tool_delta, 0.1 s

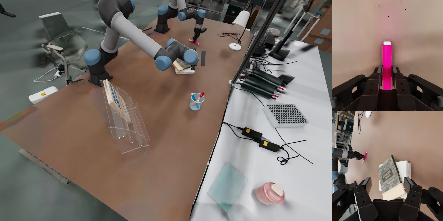R 244 620 952, 27 57 78, 5 80 -60, 59. L 382 832 1643, -1 100 1, -61 0 -79, 15. Camera 856, 5 79 61, 100 -7 0

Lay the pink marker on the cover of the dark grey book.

R500500500500500500500 L501501481500500500485
